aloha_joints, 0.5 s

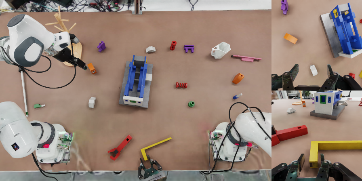R joints -5 -58 132 -118 -21 132 131, -139 -29 22, 81 30 -50, 35 -94 1, 39. L joints -52 -36 28 -156 -4 133 4, 333 316 271, 0 -35 -94, -47 -83 31, 70. Camera -86 22 1039, 34 0 -94, -1 -100 0
[-0.904, -0.632, 0.491, -2.721, -0.063, 2.319, 0.061, 0.82, -0.079, -1.019, 2.296, -2.062, -0.361, 2.298, 2.290, 0.47]

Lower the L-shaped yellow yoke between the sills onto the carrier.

[-0.904, -0.632, 0.491, -2.721, -0.063, 2.319, 0.061, 0.82, -0.080, -1.017, 2.299, -2.071, -0.367, 2.312, 2.294, 0.00]
